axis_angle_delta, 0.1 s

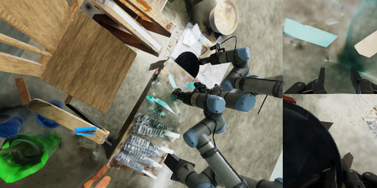R 293 -444 429, 22 26 -94, -62 -70 -35, 12. L 395 -146 528, 0 0 -100, -98 22 0, 44. Camera 967 3 1313, -41 -6 -91, -80 -45 39

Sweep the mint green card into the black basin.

right position: 0.0 0.0 0.0; rotation: -0.37 0.93 -0.06 0.1; gripper: 0.0
left position: 4.8 -3.6 -1.5; rotation: 0.00 0.00 -1.00 17.0; gripper: 4.3
